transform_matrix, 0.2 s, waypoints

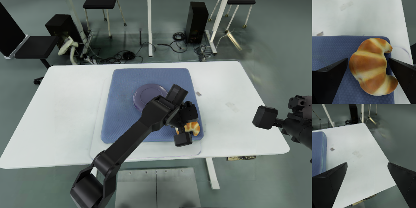R 317 -393 213, 76 -23 -61, -29 -96 0, 80. L 363 -131 68, 17 -60 -78, -99 -9 -14, 80. Camera 87 12 617, 57 -2 -82, -3 -100 1
right matrix: 0.588 -0.288 0.756 0.317 -0.178 -0.958 -0.227 -0.393 0.789 -0.001 -0.614 0.213; gripper: 0.080
left matrix: -0.015 -0.986 0.169 0.363 -0.794 -0.090 -0.601 -0.131 0.607 -0.143 -0.781 0.068; gripper: 0.080

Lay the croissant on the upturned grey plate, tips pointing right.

left matrix: -0.016 -0.986 0.168 0.365 -0.799 -0.088 -0.594 -0.130 0.601 -0.144 -0.786 0.070; gripper: 0.054
